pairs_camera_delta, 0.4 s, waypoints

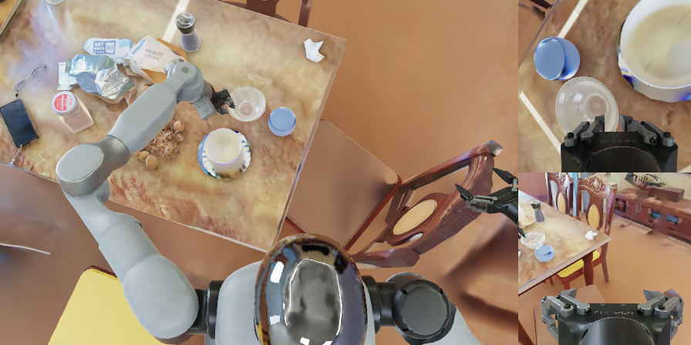R 525 8 1085, -31 -54 78, 92 -38 10, 102. L -90 -199 1407, 36 11 93, -82 51 26, 25. Camera 1337, 0 -31 -95

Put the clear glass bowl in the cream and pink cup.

L: position x=+0 y=+0 z=+4 rotation rx=-0.1 ry=+0.0 rz=-0.2 grip=-25
